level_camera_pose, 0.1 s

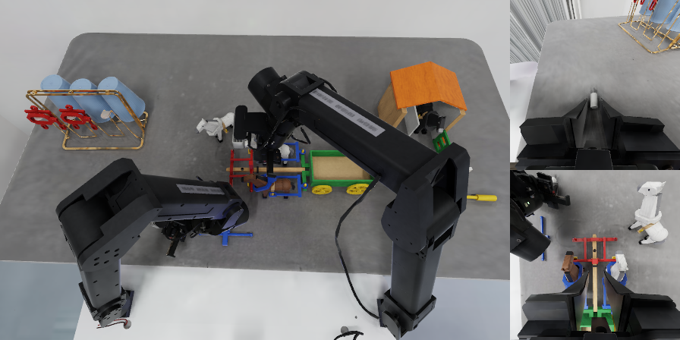R 0 605 325, -31 95 0, 3 1 100, 26. L -236 704 203, -76 61 22, 27 -1 96, 22. Camera 717, -2 90 43, 100 2 0
R500651331469595500503501600026 L441676301424561522527499596022

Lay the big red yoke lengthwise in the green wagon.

R499652331469595500501500600025 L446672299424561522527499596021
